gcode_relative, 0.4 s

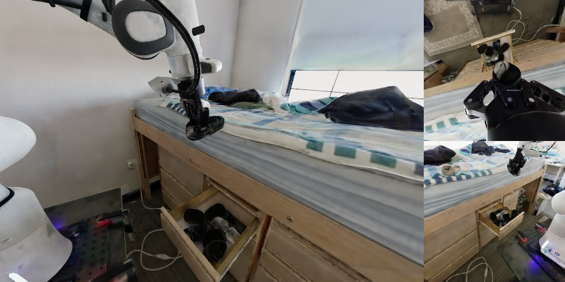R 466 -36 -37, 22 3 -98, 7 100 5, 47. Camera 253 -428 120, 52 76 -39, 84 -54 6

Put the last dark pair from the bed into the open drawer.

G91 G1 X-1.9 Y11.0 Z-46.7 A-0.4 B1.8 C1.5 S8.2
